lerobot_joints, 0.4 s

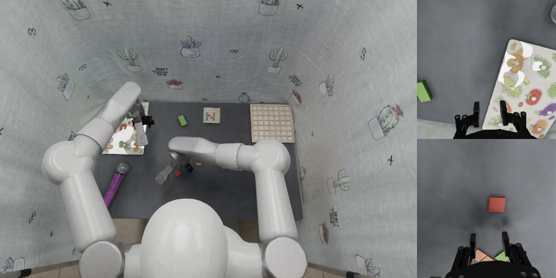R joints 82 -2 -116 -72 14 26 60, 374 68 43, 0 0 -100, 69 72 0, 39. L joints -94 25 123 -50 3 -51 -56, 538 252 143, 0 0 -100, -27 96 0, 31. Camera 64 -27 1223, 36 -1 -93, 0 -100 1
{"right_j1.pos": 81.6, "right_j2.pos": -2.0, "right_j3.pos": -115.5, "right_j4.pos": -71.6, "right_j5.pos": 13.9, "right_j6.pos": 25.6, "right_j7.pos": 59.8, "right_grip.pos": 55, "left_j1.pos": -94.2, "left_j2.pos": 25.4, "left_j3.pos": 122.5, "left_j4.pos": -50.0, "left_j5.pos": 2.9, "left_j6.pos": -51.1, "left_j7.pos": -56.2, "left_grip.pos": 44}

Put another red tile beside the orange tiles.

{"right_j1.pos": 77.3, "right_j2.pos": -5.3, "right_j3.pos": -112.9, "right_j4.pos": -68.4, "right_j5.pos": 11.3, "right_j6.pos": 29.7, "right_j7.pos": 60.5, "right_grip.pos": 55, "left_j1.pos": -93.6, "left_j2.pos": 25.2, "left_j3.pos": 122.3, "left_j4.pos": -47.6, "left_j5.pos": 8.4, "left_j6.pos": -56.8, "left_j7.pos": -51.8, "left_grip.pos": 43}
